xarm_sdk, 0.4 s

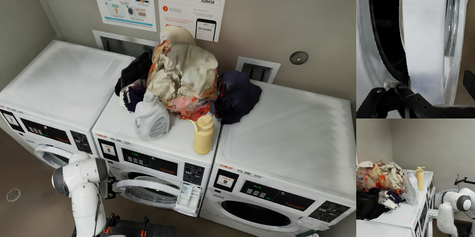R 411 109 -450, 35 -66 -67, -93 -18 -31, 72. Camera -42 -334 1077, 57 5 -82, 9 -100 0
arm.set_servo_cartesian([410.7, 109.1, -450.1, -155.0, -42.7, -96.6])
arm.set_gripper_position(700)

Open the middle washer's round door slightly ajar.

arm.set_servo_cartesian([344.1, 110.0, -433.5, -170.5, -43.2, -89.2])
arm.set_gripper_position(695)
